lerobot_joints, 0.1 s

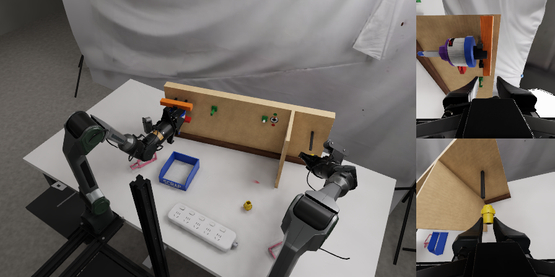R joints -26 110 -79 59 43 -49, 497 -249 174, 60 50 -63, 21 -85 -48, 22. L joints -13 93 -29 -15 -60 -82, 413 250 226, 100 -1 1, -1 0 100, 39. Camera -314 -331 1018, 60 38 -70, 53 -85 0
{"right_j1.pos": -25.8, "right_j2.pos": 110.0, "right_j3.pos": -79.3, "right_j4.pos": 58.8, "right_j5.pos": 42.8, "right_j6.pos": -48.8, "right_grip.pos": 22, "left_j1.pos": -12.7, "left_j2.pos": 93.4, "left_j3.pos": -28.7, "left_j4.pos": -15.1, "left_j5.pos": -60.3, "left_j6.pos": -82.4, "left_grip.pos": 39}

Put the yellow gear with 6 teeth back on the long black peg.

{"right_j1.pos": -25.0, "right_j2.pos": 111.5, "right_j3.pos": -81.6, "right_j4.pos": 59.9, "right_j5.pos": 43.6, "right_j6.pos": -48.0, "right_grip.pos": 0, "left_j1.pos": -12.7, "left_j2.pos": 93.4, "left_j3.pos": -28.7, "left_j4.pos": -15.1, "left_j5.pos": -60.3, "left_j6.pos": -82.4, "left_grip.pos": 40}
